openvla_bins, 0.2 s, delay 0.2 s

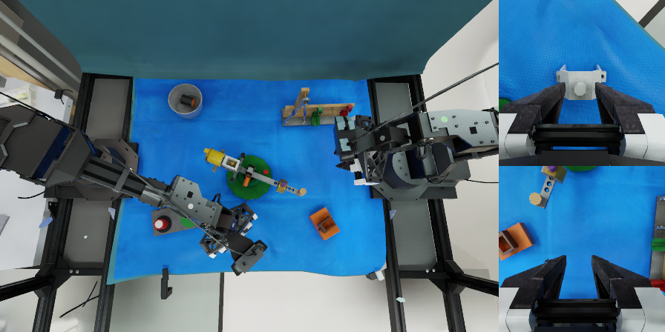R 223 -17 593, -36 23 90, -5 -97 23, 28. L -36 196 669, 22 47 86, -75 65 -16, 34. Camera 772, 2 -23 -97

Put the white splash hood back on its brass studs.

128 128 128 128 128 128 112 128 128 128 128 128 128 12
